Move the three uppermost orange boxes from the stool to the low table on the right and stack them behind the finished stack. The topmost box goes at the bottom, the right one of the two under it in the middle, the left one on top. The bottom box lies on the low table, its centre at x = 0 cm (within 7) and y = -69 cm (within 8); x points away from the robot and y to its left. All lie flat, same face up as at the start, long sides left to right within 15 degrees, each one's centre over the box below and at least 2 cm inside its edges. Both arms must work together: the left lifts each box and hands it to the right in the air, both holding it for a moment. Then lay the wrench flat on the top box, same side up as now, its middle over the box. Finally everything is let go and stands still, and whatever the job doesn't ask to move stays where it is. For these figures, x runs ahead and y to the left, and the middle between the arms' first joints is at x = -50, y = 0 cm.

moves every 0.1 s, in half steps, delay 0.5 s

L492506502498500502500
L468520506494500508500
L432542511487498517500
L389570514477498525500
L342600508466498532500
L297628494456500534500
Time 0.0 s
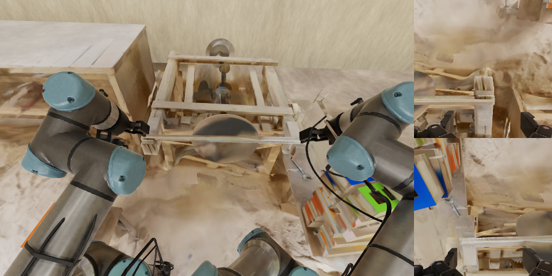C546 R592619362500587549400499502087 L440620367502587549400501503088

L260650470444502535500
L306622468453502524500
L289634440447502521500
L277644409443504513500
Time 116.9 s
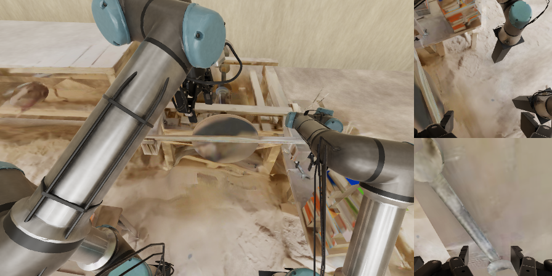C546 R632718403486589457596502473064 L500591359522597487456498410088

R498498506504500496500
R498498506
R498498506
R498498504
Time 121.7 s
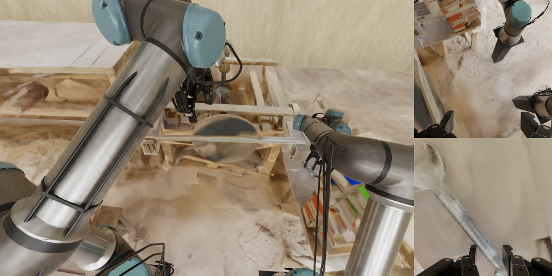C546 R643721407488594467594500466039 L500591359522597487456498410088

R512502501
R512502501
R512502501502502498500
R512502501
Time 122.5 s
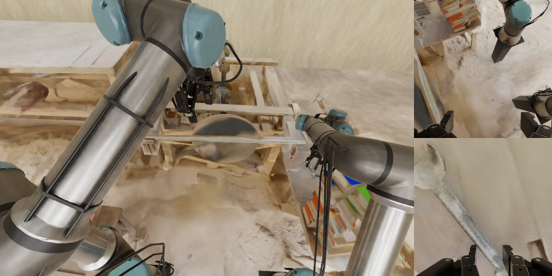C546 R646721407487594469593501464039 L500591359522597487456498410088

R500500500500500500511
R500500500500500500511
R500500500500500500511
R500500500500500500511
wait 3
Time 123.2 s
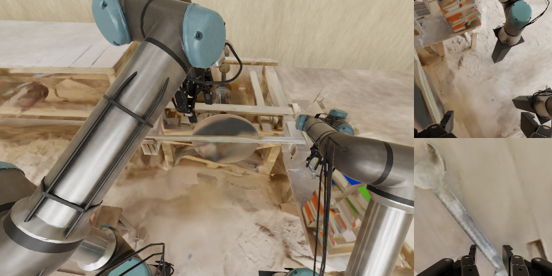C546 R646721407487594469593500464039 L500591359522597487456498410088

hold
hold
hold
hold
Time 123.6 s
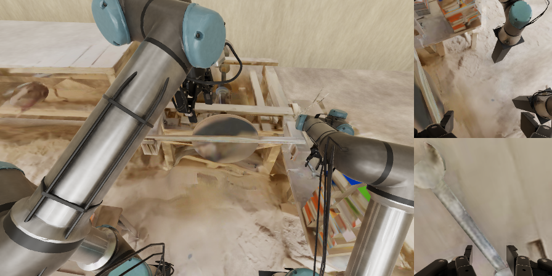C546 R646721407487594469593501464049 L500591359522597487456498410088

hold
R500498500500488500500
R500498500500474502500
R500498500500462502500
R500496500500452502500
R500494502500448502500
R500494502500446502500
R500494500498446504500
R500494500498446504500
R500494500498446504500
R500494500498446502500
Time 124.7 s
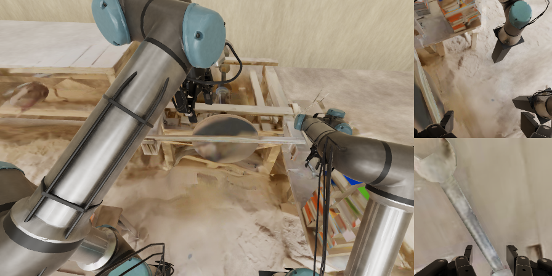C546 R646721407492594467598501479049 L500591359522597487456498410088

R500496500500458502500
R500496500500472500500
R500498500500484500500
R500498500500492500500
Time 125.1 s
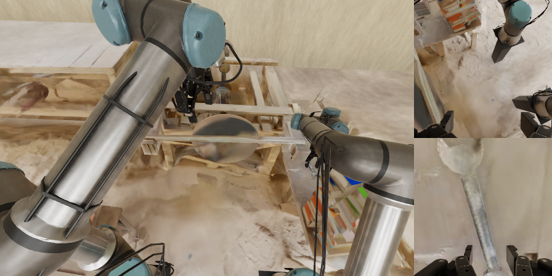C546 R646720407498594466600503502049 L500591359522597487456498410088

hold
hold
hold
hold
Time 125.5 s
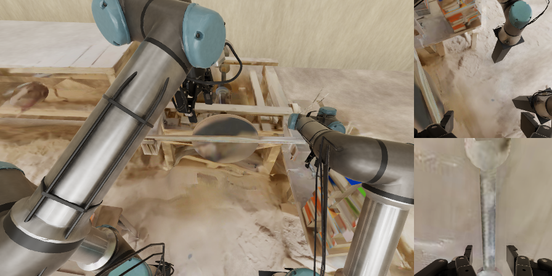C546 R646720407503594465598503518049 L500591359522597487456498410088

R498502500
R498504500
R498508500
R498508500
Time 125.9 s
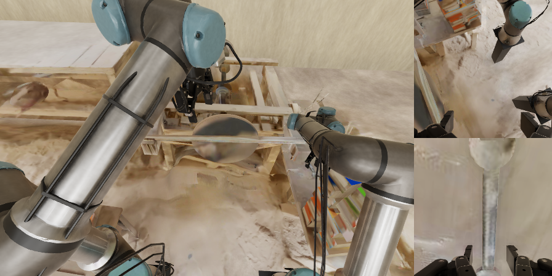C546 R646719407504594465598504520049 L500591359522597487456498410088

R498508500
R498508498
R500506498
R500506498
R500504498500500500460
R500502500500500500460
R500500500500500500460
